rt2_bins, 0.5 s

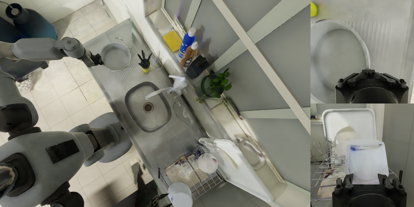R 314 -579 157, 97 -17 -19, -17 -99 0, 60. L 393 444 109, 21 2 -98, -97 -10 -21, 2. Camera 509 -86 1042, 6 8 -99, 85 -53 1

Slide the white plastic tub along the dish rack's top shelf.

0 141 126 128 128 128 128 105 128 128 128 128 128 128 255
